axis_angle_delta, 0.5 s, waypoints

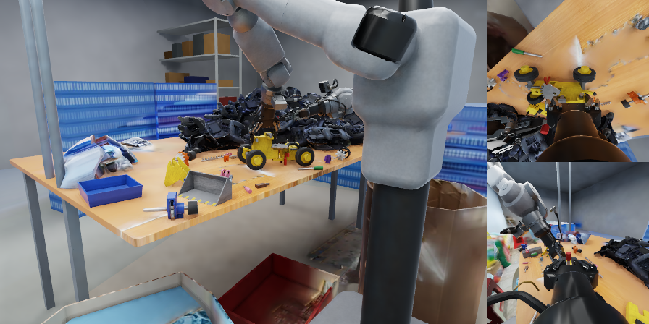R 482 -118 175, 49 83 -26, 86 -50 0, 15. L 512 -62 93, 42 -28 -86, 51 86 -3, 78. Camera -249 853 295, 67 -71 -23, -73 -68 0

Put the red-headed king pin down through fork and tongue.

right position: 0.1 -0.1 -1.8; rotation: -0.62 0.22 -0.75 0.1; gripper: 0.0
left position: 0.0 0.0 0.0; rotation: -0.20 -0.59 0.78 0.1; gripper: 3.7
